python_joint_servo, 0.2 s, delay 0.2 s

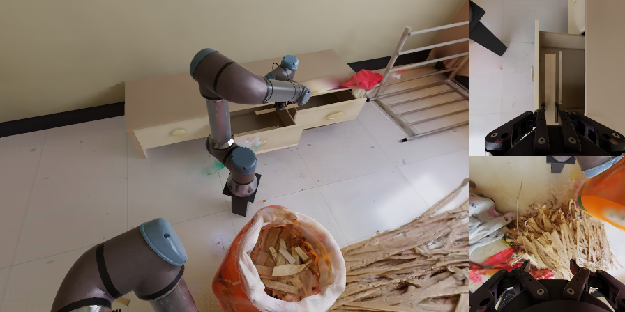R joints 45 -126 110 -95 -69 -42, 381 -444 731, 49 1 -87, -3 100 -1, 88. L joints 151 -92 123 -123 -84 29, 66 849 446, -6 10 -99, -54 83 11, 23. Camera 139 -183 1349, -18 56 -81, 95 30 0
right.servo_j([0.794, -2.206, 1.925, -1.665, -1.213, -0.732])
right.gripper.move(0.088)
left.servo_j([2.644, -1.610, 2.138, -2.150, -1.469, 0.514])
left.gripper.move(0.023)

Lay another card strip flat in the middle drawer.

left.servo_j([2.750, -1.246, 2.201, -2.613, -1.439, 0.623])
left.gripper.move(0.000)
